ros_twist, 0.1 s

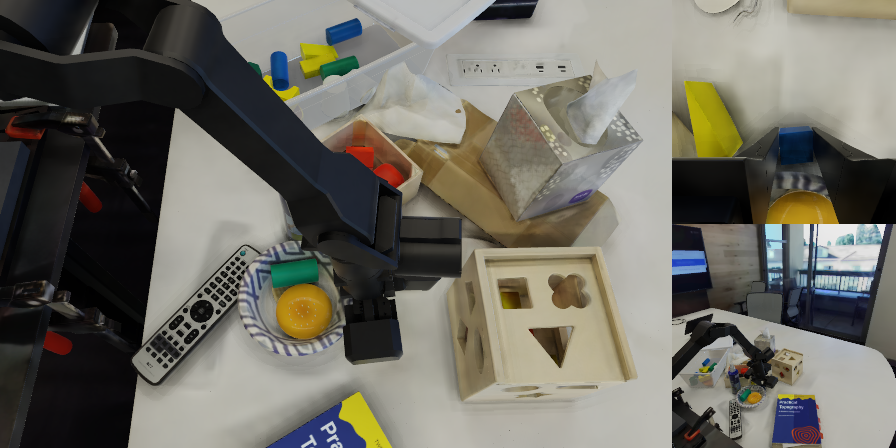R 457 -82 17, 17 -1 -98, 1 -100 1, 26. Camera 395 -276 614, 3 45 -89, 100 -7 0

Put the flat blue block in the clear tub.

twist: {linear: {x: 0.042, y: 0.024, z: 0.009}, angular: {x: 0.03, y: -0.17, z: 0.00}}
gripper: {position: 0.019}
